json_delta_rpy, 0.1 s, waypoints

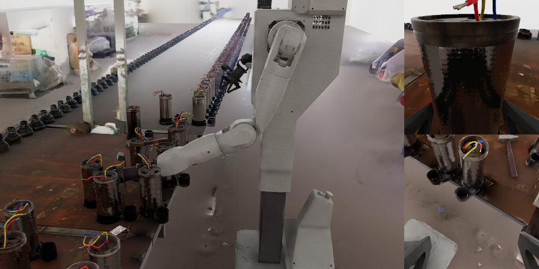R 278 -318 347, 60 36 -72, 52 -86 1, 88. L 766 405 112, 94 34 -8, 34 -94 -1, 71. Base. Camera 193 1897 879, 9 -93 -34, -100 -10 0

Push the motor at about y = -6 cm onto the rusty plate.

{"right": {"position": {"x": 0.0, "y": -0.2, "z": 0.0}, "rotation": {"roll": -0.4, "pitch": -0.2, "yaw": -0.4}, "grip": 1.00}, "left": {"position": {"x": -3.6, "y": 1.8, "z": 23.9}, "rotation": {"roll": -0.1, "pitch": 0.1, "yaw": 0.0}, "grip": 0.77}}
